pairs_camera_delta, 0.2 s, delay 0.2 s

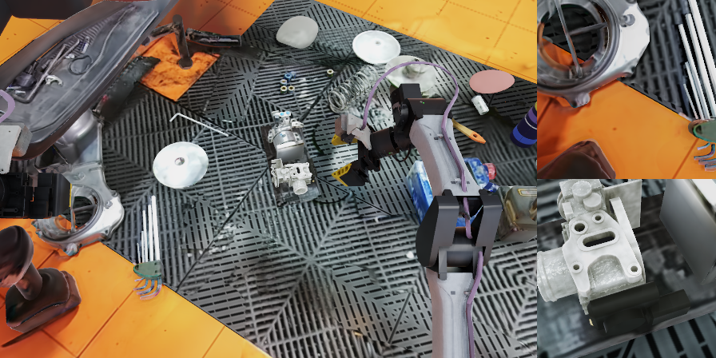R 153 -47 912, -80 25 54, 8 -85 52, 85. L -367 25 623, 3 8 100, 100 1 -3, 94. Camera 854, 0 -51 -86

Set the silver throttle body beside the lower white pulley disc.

R: position x=-29 y=+19 z=+17 rotation rx=+0.1 ry=-2.6 rz=-4.4 grip=-1
